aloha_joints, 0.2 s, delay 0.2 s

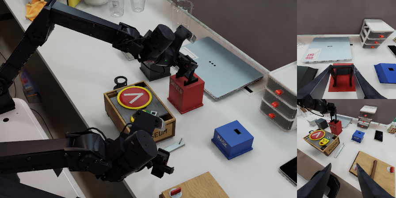R joints -28 36 40 -48 -43 -34, 222 -282 199, 76 37 -53, 43 -90 -1, 59. L joints -40 128 111 -16 -32 -21, 537 -21 174, 87 -4 -49, -4 -100 1, 54. Camera -118 -784 890, 41 63 -66, 84 -55 0
[-0.699, 2.226, 1.935, -0.279, -0.555, -0.359, 0.63, -0.496, 0.626, 0.696, -0.840, -0.756, -0.596, 0.69]

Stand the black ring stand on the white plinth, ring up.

[-0.701, 2.219, 1.934, -0.283, -0.557, -0.360, 0.79, -0.496, 0.626, 0.696, -0.840, -0.756, -0.596, 0.70]
